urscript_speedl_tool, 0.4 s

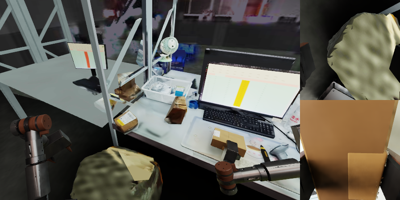R 413 638 499, 46 28 84, -13 96 -24, 49. L -442 612 441, 1 95 31, 76 -21 61, 72. Base. Camera 721, 0 55 83, 100 1 0

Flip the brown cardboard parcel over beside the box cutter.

speedl(in_tool([0.002, 0.039, 0.010, 0.01, 0.00, 0.01]), a=5) # right
rq_move(2) # right
speedl(in_tool([0.000, 0.000, 0.000, 0.00, 0.00, 0.00]), a=5) # left
rq_move(0) # left
set_base([0.000, 0.000, 0.000])
